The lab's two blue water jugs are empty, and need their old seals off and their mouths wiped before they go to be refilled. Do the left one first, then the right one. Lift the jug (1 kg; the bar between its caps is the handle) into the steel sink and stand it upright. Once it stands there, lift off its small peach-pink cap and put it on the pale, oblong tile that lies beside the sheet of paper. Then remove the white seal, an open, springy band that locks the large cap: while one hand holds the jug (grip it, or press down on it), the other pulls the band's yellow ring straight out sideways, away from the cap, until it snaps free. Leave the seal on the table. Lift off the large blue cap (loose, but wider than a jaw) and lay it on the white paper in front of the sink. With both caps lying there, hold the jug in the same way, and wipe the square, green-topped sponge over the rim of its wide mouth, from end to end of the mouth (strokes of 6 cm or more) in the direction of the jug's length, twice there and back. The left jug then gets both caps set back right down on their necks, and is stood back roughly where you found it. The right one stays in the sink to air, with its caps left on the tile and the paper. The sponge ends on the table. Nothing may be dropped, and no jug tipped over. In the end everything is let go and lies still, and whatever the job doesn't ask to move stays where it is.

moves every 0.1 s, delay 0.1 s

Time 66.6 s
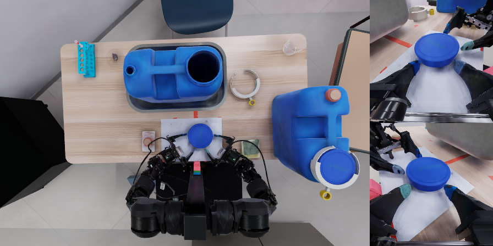C593 R519802222419535547550497587074e568734171 L499800223581533548550505413075e446737171

R494501496 L507499495500503499500
R494501496 L507499495500503499500
R494501496 L507499495500503499500
R495501496 L507499495500503499500
R494501496 L507499495
R494501496 L507499495
R506498495499498500519 L496497494499503499463
R518495494499498500519 L484494494499503499463
R527482492500502500511 L476478496502501501467
R533471491501506499500 L469468499504498505476
R533477489501511500500 L474464509509497508494
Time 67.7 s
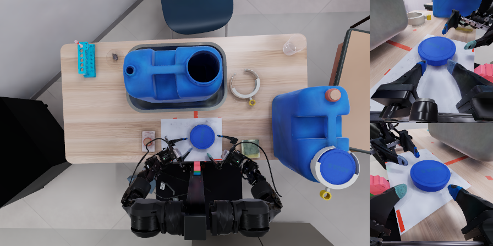C593 R524797218418535545548499588093e572732168 L496794221583531545546506411042e442735168

R530486490501515500500 L483467518513498509500
R523495492500513500500 L488475518511497507500
R524497492500513499500 L486476519510497508500
R529497493500515499500 L486474520511497510500
R527498490500514499500 L486474522511496509500
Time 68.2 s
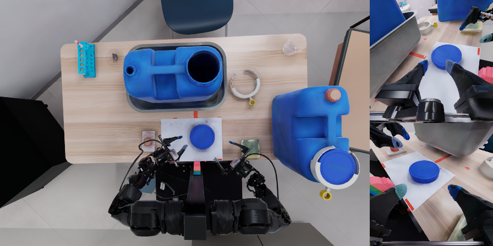C593 R535792213428533561565501576093e577725158 L491779227579533552546525415039e432728162

R527499490500513498500 L488474521511496509500
R529499491500515499500 L488473522511497510500
R527499490499514499500 L488472522511497509500
R527501489498514498500 L488471522511497509500
R529500488499515498500 L488470522512496509500
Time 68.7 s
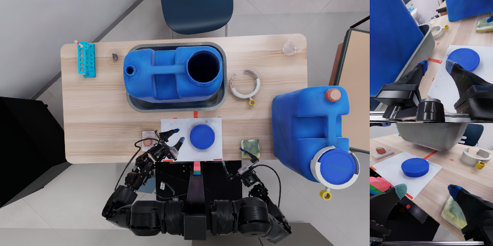C593 R546790207445534576582502558093e576721151 L489765237572534561543547423039e428723162

R527500489499514498500 L488471521511496509500
R527502487498514498500 L488471520511496509500
R529501488498515498500 L488468521512497510500
R527502487498514498500 L489469520511497509500
R527503487498513498500 L489468520511496509500e496497504
